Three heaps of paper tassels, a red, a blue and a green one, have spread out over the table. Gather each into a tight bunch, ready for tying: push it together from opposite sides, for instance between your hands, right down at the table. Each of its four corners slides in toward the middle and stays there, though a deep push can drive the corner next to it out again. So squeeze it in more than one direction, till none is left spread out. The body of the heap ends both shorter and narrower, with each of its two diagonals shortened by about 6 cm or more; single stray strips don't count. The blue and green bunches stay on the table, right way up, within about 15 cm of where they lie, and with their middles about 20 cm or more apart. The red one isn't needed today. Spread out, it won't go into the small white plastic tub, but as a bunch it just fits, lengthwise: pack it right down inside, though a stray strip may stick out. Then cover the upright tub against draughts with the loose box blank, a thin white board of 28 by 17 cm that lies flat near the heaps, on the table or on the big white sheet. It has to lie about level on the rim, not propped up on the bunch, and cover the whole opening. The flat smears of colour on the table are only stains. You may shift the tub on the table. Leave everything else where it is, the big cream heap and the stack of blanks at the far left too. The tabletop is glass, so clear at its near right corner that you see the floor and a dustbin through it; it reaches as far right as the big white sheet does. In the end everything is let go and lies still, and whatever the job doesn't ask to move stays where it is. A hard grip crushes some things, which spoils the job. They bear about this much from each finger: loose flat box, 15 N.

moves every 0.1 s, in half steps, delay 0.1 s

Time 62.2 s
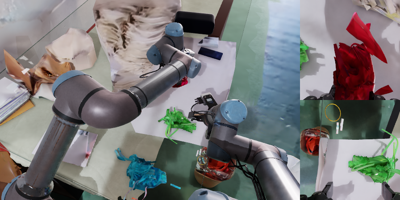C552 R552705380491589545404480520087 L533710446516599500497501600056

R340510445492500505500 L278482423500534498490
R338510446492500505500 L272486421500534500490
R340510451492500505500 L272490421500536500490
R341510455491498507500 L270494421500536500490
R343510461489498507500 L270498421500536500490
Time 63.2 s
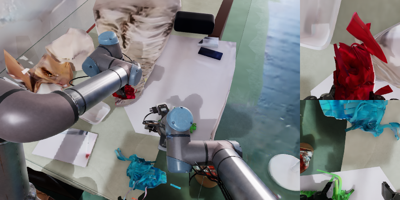C552 R503708367484592536405476520088 L461708423516598493534501594056

R362510489492500505500 L286518424500534500490
R382510490492500505500 L311518434500530500490
R398508494494500503500 L336516442500526500490
R414506495494500503500 L373520455500518500490
R426506496 L403522464500514500490
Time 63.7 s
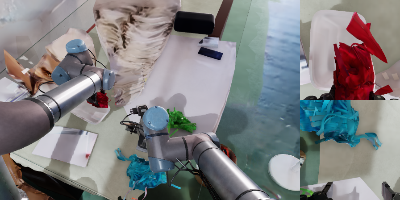C552 R486709366482593533406474521088 L434711413515598491548501588056

R438506497 L436530477500510500490
R448504498496500502500 L461536485502506498490
R464504499 L479530492
R476502500 L488524495
R486502501 L494516498
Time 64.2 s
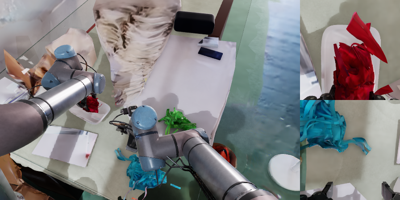C552 R477710365481593531406474522088 L425715410515598491552500585056

R492502501 L496508498
R496502502 L498504498
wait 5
L498522500
L496542500
L496564500
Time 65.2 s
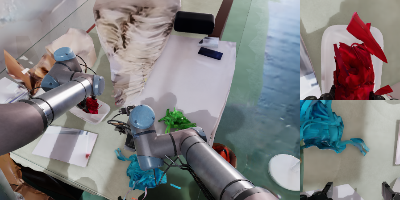C552 R476710365481593530406474522088 L424717410515598491552500585056

L496576498
L496580498
L498580498
L498574500
L498570500
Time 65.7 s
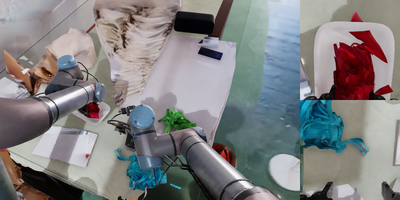C552 R476710365481593530406474522088 L424729409515598491552500585056

L500552500
L500534500
L500520500
L500510500
L500506500
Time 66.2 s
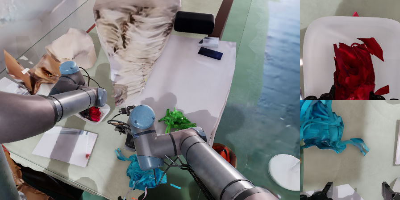C552 R476710365481593530406474522088 L424735409515598491552500585056

hold
hold
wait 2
L500500498498500502516
L500500498498500502516
L500480498498500502516
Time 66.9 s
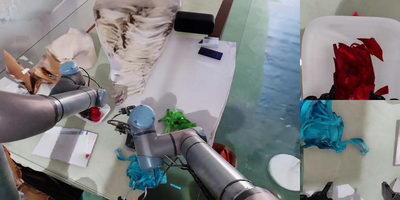C552 R476710365481593530406474522088 L424735409515598491552500585056

L500458500500500500516
L500426500500500500516
L502396504502500500506
L502394502
L502400502
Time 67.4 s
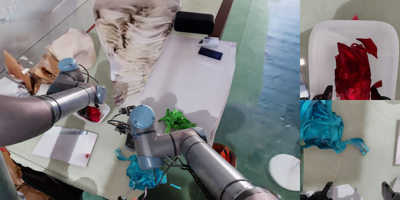C552 R476710365481593530406474522088 L423727409515598490552501585072

L500426502
L502450502
L500470502
L502482502
L502488502
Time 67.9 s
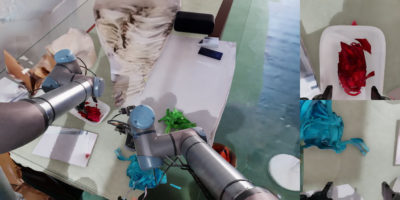C552 R476710365481593530406474522088 L423719409514598490552501585073

L502492502
L502494502
L500496502
hold
hold
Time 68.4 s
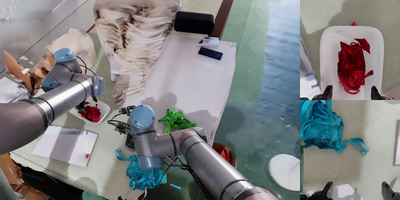C552 R476710365481593530406474522088 L424718409514599491552500585073

hold
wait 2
R492502499 L489502493498488502515
R482504499498498500500 L477502486498478502515
R464508497496498502500 L454500470498456506515
R448512498494498501500 L435500457495438508515
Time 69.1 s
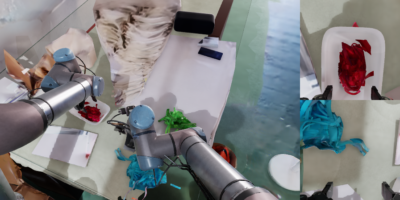C552 R475710365481593530406474522088 L422718409514599491547501588078

R430518496492496501500 L412498443493416511509
R416522497490496501500 L397498431491402511500
R404524496488496501500 L386502424489390513500
R396526495486496499500 L380504420487386511500
R388528495484496499500 L378510418485382511500
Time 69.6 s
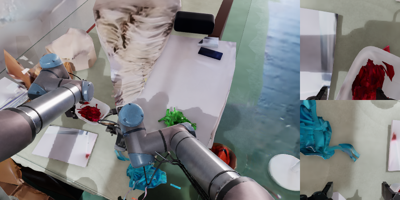C552 R463713365480595525406474521088 L408717399512599493501507600087

R382530494484494499500 L378512418483380509500
R378532494484494499500 L377518416483380507500
R374534494484494499500 L377520416482380504500
R366536493482494501500 L379522416482380502500
R360536492482494501500 L381524416482380499500
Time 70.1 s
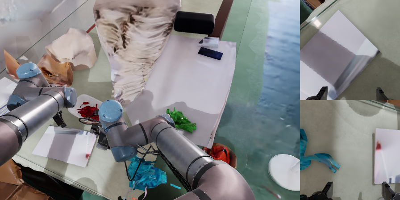C552 R445717364480597516405477521088 L389719387513599492442514581087

R360536492482494501500 L390522423484390497500
R360536492482494499500 L399522429484400497500
R380530494484494499500 L420518443488420497500
R398526494486494499500 L438514455490436497500
R430520496490496499500 L458510468494458498500
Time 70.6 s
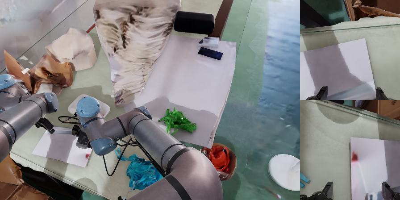C552 R425722363480598507404479520088 L374722377518598493410519540087

R456514496494498500500 L476508480496474498500
R476508498 L487506489498486498500
R488506499 L495504494498492498500
R494504500 L498504496
R496504500 L500504498
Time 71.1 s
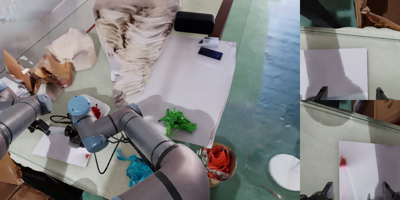C552 R420723363480598505404479519088 L371723375520598494407520529087

hold
hold
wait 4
R500516498 L500518500
R498534498 L502536500
R496554498 L504558502500498500500
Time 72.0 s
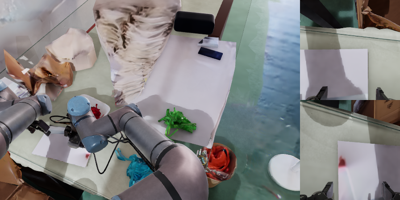C552 R420724363480598504404479519088 L371724375520598493406521528087

R496570496 L506574500
R496566498 L506570500
R496560498500498500500 L506562500
R496550500 L506552500
R496544500 L506544499
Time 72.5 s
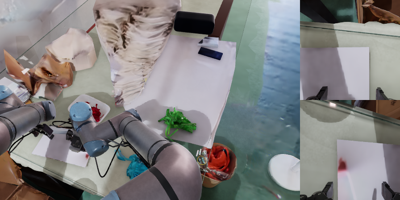C552 R419733363480598504404479519088 L371733375520598493406521528087

R492532501 L510532497
R488522501 L514522497
R484514503 L518512496
R480506504 L520506496
R484502505 L516502495
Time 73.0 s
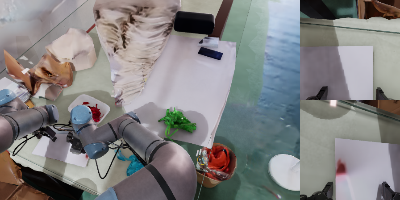C552 R418737363480598504404479518088 L373738375520598493406521528087

R488502503 L510500497
R494500501 L506498499
R496500502
hold
hold
